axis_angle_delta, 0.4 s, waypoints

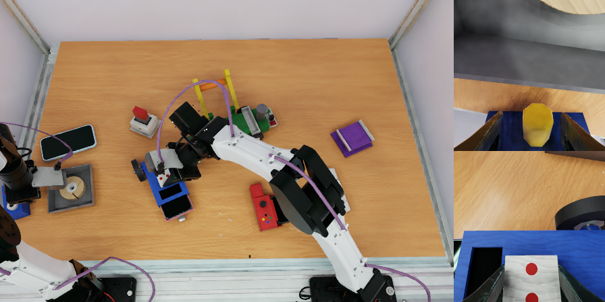R 277 152 56, -30 67 -67, 91 41 1, 36. L 244 509 27, -9 24 -97, -94 -33 1, 43. Camera 0 -3 863, 40 -1 -92, -1 -100 1

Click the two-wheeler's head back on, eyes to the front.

right gripper: 3.2
left position: -0.3 -0.2 -0.6; rotation: 0.99 -0.11 -0.13 0.3; gripper: 0.6
